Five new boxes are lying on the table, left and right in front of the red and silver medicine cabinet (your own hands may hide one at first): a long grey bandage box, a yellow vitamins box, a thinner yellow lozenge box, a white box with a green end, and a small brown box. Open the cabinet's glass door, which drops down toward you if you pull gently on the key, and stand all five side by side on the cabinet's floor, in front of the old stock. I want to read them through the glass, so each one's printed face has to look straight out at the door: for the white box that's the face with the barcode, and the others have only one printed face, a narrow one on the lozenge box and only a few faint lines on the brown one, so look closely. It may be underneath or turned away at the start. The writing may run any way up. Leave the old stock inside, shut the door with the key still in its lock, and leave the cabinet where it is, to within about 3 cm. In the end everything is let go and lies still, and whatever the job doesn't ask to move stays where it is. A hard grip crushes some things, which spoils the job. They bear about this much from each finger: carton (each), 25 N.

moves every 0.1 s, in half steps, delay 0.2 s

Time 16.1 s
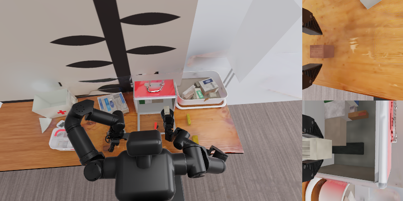C560 R521814409495537593600500506044e589773297 L410825339456590497507500400060e391706346

R500508568 L474538495500500502492
R501512564 L482532495
R501518548 L490520495500500500476
R502522536e471514508 L494510496500498500477
R501522522e478514499 L498504500500500500482
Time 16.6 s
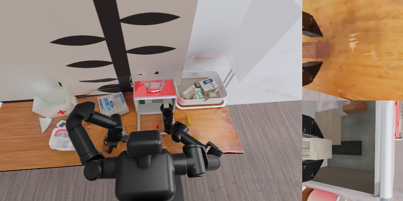C560 R521817424495537593600500506044e583776304 L405835338456590497508501400049e391710346

R501522510 L498502502500500500493e510492505
R502518502 L498500502500500500495e510490505
R500514500 L498500500500500500495
R500508500500500500514 L498500500500500500495
R498506498500500500512 L498500500500500500505
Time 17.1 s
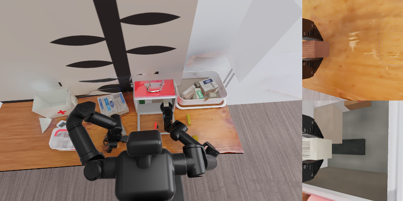C560 R521822429495537593600500505044e578779305 L404836337456590496509500400034e391710346

R498504498500498500510
R498504498 L500502500
R500504498
R500504498
hold
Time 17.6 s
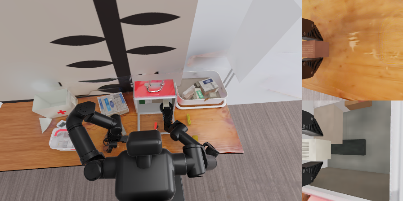C560 R521822429494536593600500506055e578779305 L404836337456590496509500400034e391710346

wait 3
R501496488 L498484500
R501492478 L498470500
R498484460 L510452509504496496500
R499478446 L521444515508494492500
R504476428 L546448539521484483500
